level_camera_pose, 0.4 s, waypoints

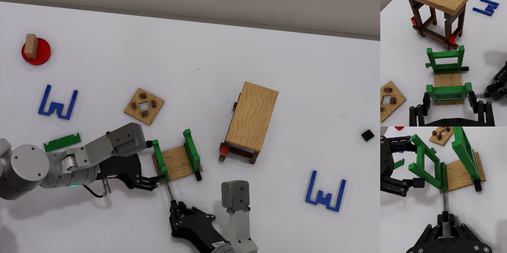R -24 973 183, -53 54 66, 83 49 27, 9. L -68 924 262, 73 64 25, 31 2 -95, 61. Camera 993, 0 94 34, 100 0 0
R494743296447554566583549527009 L483731315573564525531502405061

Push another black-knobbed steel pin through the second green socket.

R492743300447553566583549527000 L483731315572564525531501405020
